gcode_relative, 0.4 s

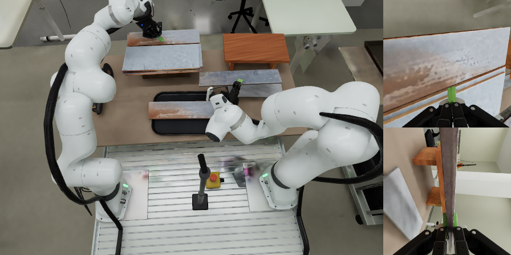R 414 -243 166, 87 -48 -13, 14 -1 99, 10. L 719 138 176, -1 -51 -86, -2 -86 51, 0. Camera -229 18 1069, 42 -1 -91, -6 -100 -2

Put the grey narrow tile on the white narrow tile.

T1 G91 G1 X0.2 Y-53.3 Z-13.0 A0.0 B5.1 C-1.0 S0.2
T2 G91 G1 X0.0 Y0.0 Z0.0 A0.0 B0.0 C0.0 S0.0
